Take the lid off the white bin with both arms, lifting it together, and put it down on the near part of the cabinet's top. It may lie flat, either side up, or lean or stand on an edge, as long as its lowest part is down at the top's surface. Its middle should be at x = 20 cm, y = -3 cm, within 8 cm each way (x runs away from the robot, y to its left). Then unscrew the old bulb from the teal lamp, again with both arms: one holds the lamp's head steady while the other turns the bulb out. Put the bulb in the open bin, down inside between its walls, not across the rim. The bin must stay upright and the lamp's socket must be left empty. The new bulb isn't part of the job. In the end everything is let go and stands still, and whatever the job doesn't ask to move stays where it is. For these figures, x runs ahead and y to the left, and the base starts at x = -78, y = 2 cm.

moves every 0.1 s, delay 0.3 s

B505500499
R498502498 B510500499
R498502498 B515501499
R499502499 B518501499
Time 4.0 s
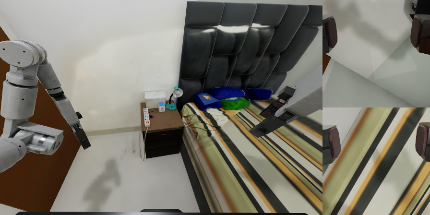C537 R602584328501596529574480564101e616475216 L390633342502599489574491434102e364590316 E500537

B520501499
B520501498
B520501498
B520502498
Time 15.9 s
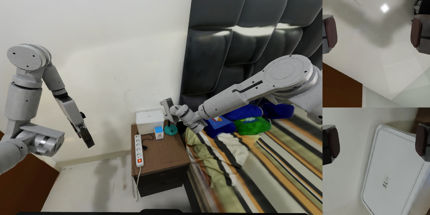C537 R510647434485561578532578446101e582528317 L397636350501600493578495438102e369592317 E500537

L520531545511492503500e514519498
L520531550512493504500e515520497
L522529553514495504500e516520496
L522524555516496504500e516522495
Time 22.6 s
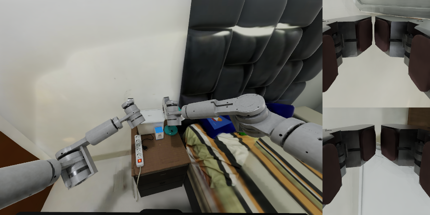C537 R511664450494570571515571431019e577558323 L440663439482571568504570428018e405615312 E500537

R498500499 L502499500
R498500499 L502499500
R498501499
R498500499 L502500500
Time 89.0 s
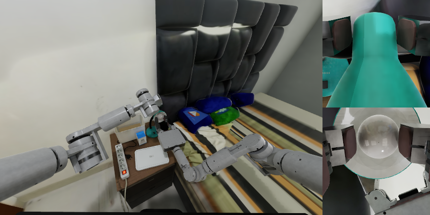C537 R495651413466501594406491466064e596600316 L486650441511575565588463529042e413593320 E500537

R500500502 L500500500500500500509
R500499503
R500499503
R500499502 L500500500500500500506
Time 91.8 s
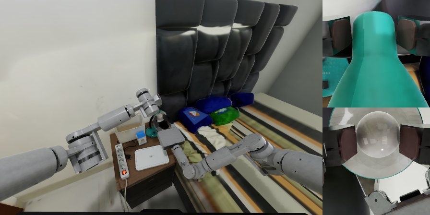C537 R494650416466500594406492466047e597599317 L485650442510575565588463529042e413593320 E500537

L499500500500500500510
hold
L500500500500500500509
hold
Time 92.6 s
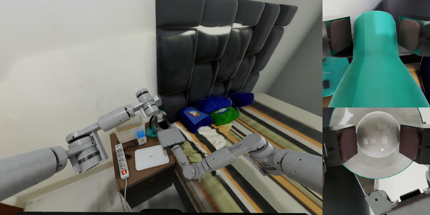C537 R494650416466500594406492466047e597599317 L485650442511575565588463529049e413593320 E500537

hold
L499500500500500500506
hold
hold
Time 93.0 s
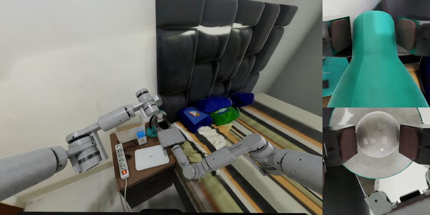C537 R494650416466500594406492466047e597599317 L485650442510575565588463529045e413593320 E500537

hold
R501501501503500494500
R501502501505500487500
R500502500504500489500
R500500500509500475500
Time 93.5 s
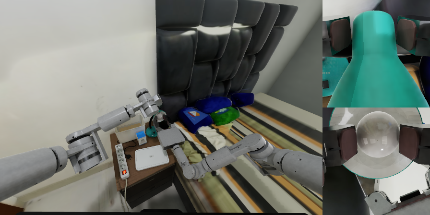C537 R495650416466500594406496466047e596599317 L485650442510575565588463529047e413593320 E500537

R500501500516499458500
R498499500517499454500
R499499500518499454500
R499498500518499454500
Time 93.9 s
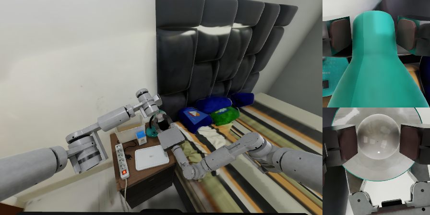C537 R495651416466500594413538469047e593596318 L485650442510575565588463529047e413593320 E500537

R499499500517499454500
R498498500517499454500
R498498500518499454500
R498498499510499475500
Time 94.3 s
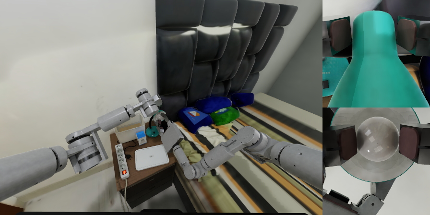C537 R496651417466501594462592486047e587590319 L485650442510575565588462529047e413593320 E500537

R498499499502500494500
hold
hold
hold
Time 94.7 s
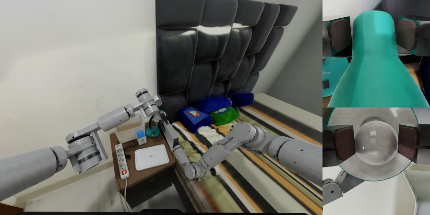C537 R496651417466501594502600500047e582585320 L485650442510575565588463529047e412593320 E500537

hold
R500500499
R500500498
R501500495
R502500493
R502500491
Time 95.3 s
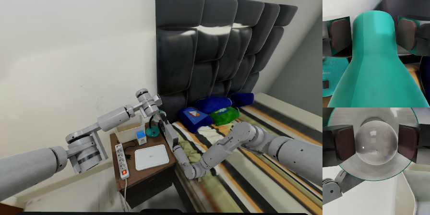C537 R496651416466501594503600500047e582585320 L485650442510575565588463529047e412593320 E500537

R502499490
R503499490
R503500490e506505500
R504500489e506505500 L501500500500500500514
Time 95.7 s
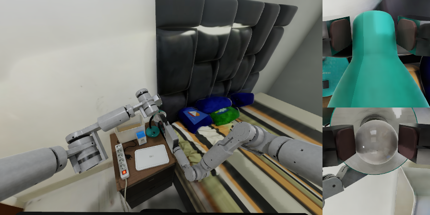C537 R496651413466501594502600500047e582585320 L485650442510575565588463529047e412593320 E500537

R506500489 L500500500500500500514
R505501488501500498500 L500500500500500500523
R504501488502500496500 L500500500500500500520
R504501488502499493500 L500501500500500500519
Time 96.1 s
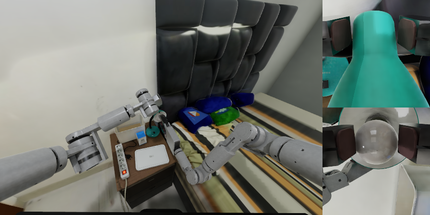C537 R497649409466500594502600501047e584586320 L485649442511575565588462529054e412593320 E500537

R505501488503499492500 L500500500500500500512
R505501488504500490500 L500498499
R503501488504500488500 L499497498
R501501488504499487500 L500495496
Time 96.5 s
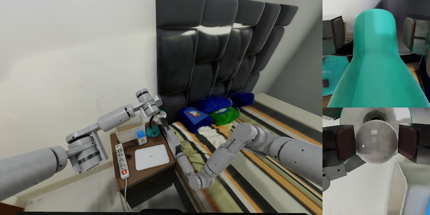C537 R499650403465500594511599504047e584586320 L485650441511575565588462529088e413593320 E500537

R501499489506499485500 L500494495
R501499489506499484500 L499493494
R501500488506499484500 L499493494
R499499490506499484500 L499493494
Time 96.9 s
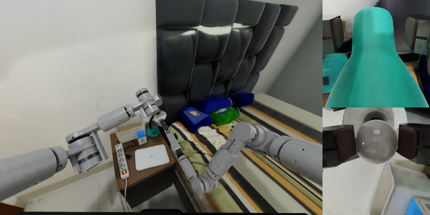C537 R501650399465501594532594511047e582585320 L486648440511575565588462529088e412593320 E500537

R497499490506499484500e496498500 L499493494
R494497491506498484500e496498500 L500493495
R494498493506499484500 L499494495
R496498496504500491500 L500496497
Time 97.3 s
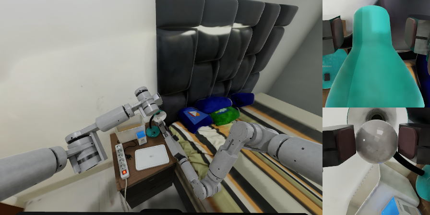C537 R500650394465501593554582520047e579583320 L486645437511575565588462529088e412594320 E500537

R494499496503499492500 L500497498
R493498496504499489500 L500496496
R493497496504499490500e500500500 L499496497
R494498496503499491500e502503500 L499496497
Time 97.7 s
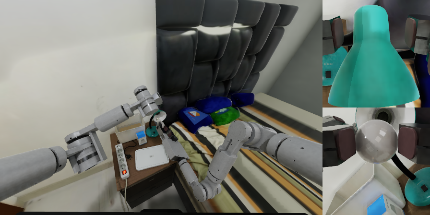C537 R498649392464502593568569525047e576582320 L485643435511575565588462529088e411594320 E500537

R497499497503500491500 L499496497
R495499496503500491500 L500497498
R494499496503500493500 L500497498
R495498497503499494500e503504500 L500497498
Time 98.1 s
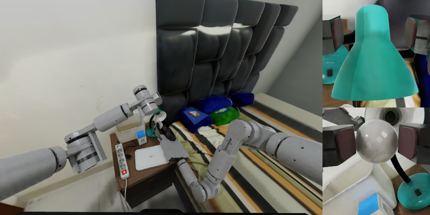C537 R496649391463502593577556529047e575581320 L485641434511575565588462529088e411594320 E500537

R496498498502499494500e507504501 L500498498
R499500499502500494500 L500498498
R498500498502500495500 L500498498
R498500498502500496500 L499498499
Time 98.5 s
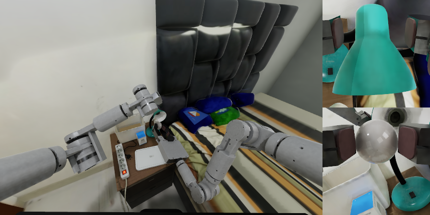C537 R494647390462502593582546533047e574580319 L485641433511575565588462529088e411594320 E500537

R497499498501500496500 L500498499
R498499498501500496500e508505501
R498499498501500497500e510508501 L500499499
R501501500501500498500 L500499499
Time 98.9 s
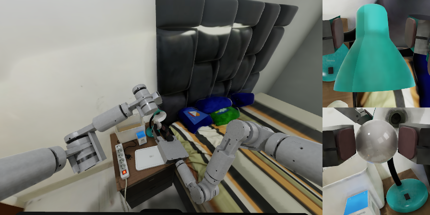C537 R493647389463503593586540533047e574581319 L485640432511575565588462529088e411594320 E500537

R499500499501500497500 L500498499
R498500499501500496500
R498499499501500496500 L500499499
R498499499502500497500e506506500 L499499499
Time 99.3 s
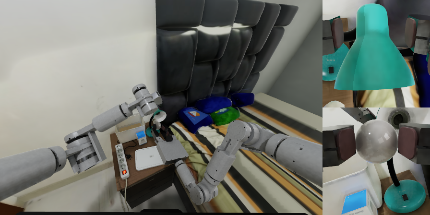C537 R492647389463502593587535534047e575582319 L485640432511575565588462529088e411594320 E500537

R498499499502500497500e508508500 L500498499
R501502499
R499500499500500498500 L500499500
R498500499501500497500 L499499499
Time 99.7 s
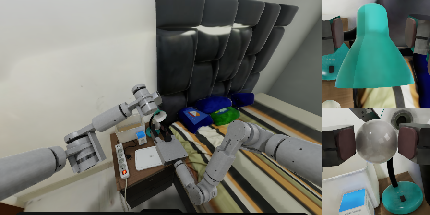C537 R491646388463502593589529535047e575582319 L485639431511575565588462529088e411594320 E500537

R499500499501500497500e505504500 L500499499
R499500499e506504501
hold
hold
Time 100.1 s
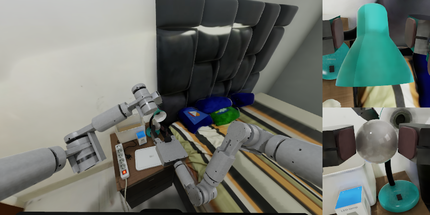C537 R490646388463503593590525536047e576583319 L485639431511575565588462529088e410594320 E500537

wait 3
L494498498500499500500e499499501
L479493493499495501500e494500501
L460486486499491501500e489502501
L445480479500487500500e483505501
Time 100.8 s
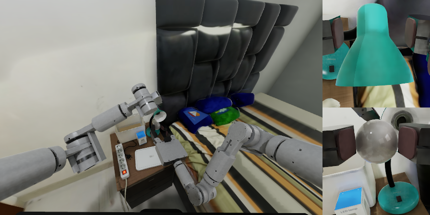C537 R490646388463503593590525535047e577584319 L484638431511575565588462529088e409594320 E500537

L432477473500485500500e478506500
L427476468500484501500e478505500
L428477467501484500500e478504500
L436480468501485499500e480505499
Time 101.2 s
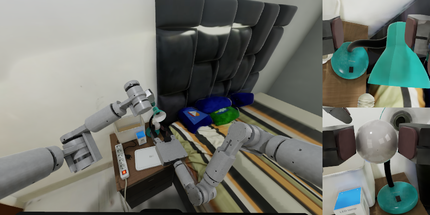C537 R490646388463503593590525535047e577584319 L461631422498576565581464545088e404595321 E500537

L449485473501488500500e485503499
L470490484501493500500e490502499
L488496494e495501499
L498500499
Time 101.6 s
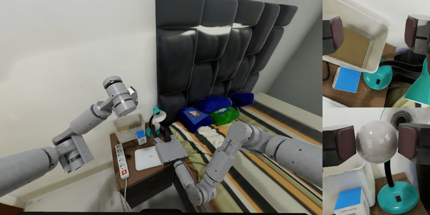C537 R490646388463503593590525535047e577584319 L434622409484576563569463562088e397596321 E500537

hold
hold
hold
B503500506
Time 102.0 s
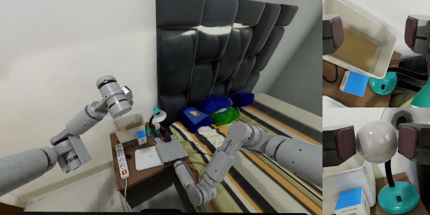C537 R490646388463503593590525535047e576584320 L431621407483575563568463563088e395597321 E500537

B505501511
B506501516
B507501519
B507501521
B508502522
B508502523
B508502523
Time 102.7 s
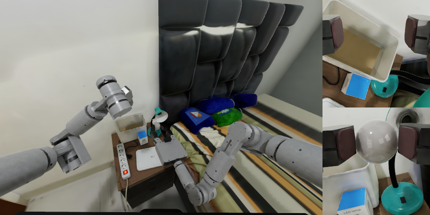C537 R489646388462503592590525536047e576584321 L429621407482575563567463564088e394597320 E500537

B508502523
B508502524
B508502524
B508502524
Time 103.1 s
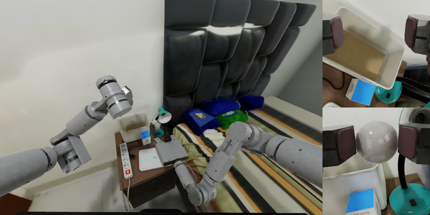C537 R492647390461503592589525537047e580585323 L433622409481575563567463565088e398598321 E500537

B507502523
B507502523
B507502523
B508502523
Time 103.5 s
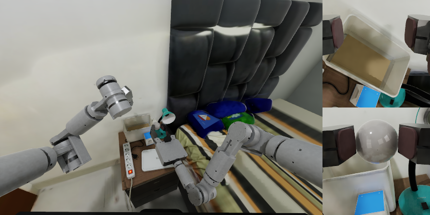C537 R492648390461503592590525537047e580586323 L432624408481575563567463564088e398599321 E500537

B508503524
B508503524
B508503524
B507503524
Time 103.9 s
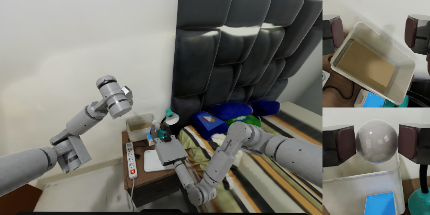C537 R492648390461503592589525537047e579585323 L432623408481575563567463565088e397598321 E500537

B507503523
B507503523
B508503523
B508503523
